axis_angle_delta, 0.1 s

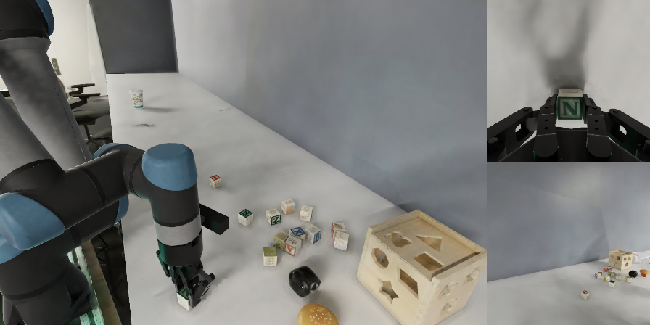R 227 -209 27, 0 0 -100, 28 -96 0, 28. Camera 94 -568 495, 54 71 -45, 80 -61 0

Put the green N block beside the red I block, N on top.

position: 0.1 0.0 0.3; rotation: -0.78 -0.63 0.06 0.2; gripper: 0.0
